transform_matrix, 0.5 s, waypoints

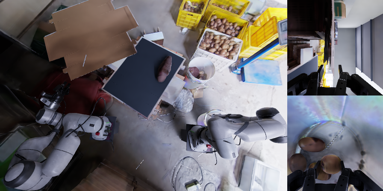R 143 -741 60, 3 14 -99, 96 -27 -1, 49. L 299 724 623, 94 -35 3, -3 0 100, 40. Camera 24 10 1466, 26 6 -96, 10 -99 -4
right matrix: 0.268 0.963 0.031 0.143 0.953 -0.270 0.139 -0.741 0.143 -0.007 -0.990 0.060; gripper: 0.049
left matrix: 0.353 -0.029 0.935 0.299 0.935 -0.003 -0.353 0.724 0.013 1.000 0.026 0.623; gripper: 0.040

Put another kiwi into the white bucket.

right matrix: 0.271 0.962 0.038 0.146 0.953 -0.273 0.134 -0.743 0.139 0.000 -0.990 0.054
left matrix: 0.354 -0.028 0.935 0.299 0.935 -0.003 -0.354 0.724 0.013 1.000 0.025 0.623
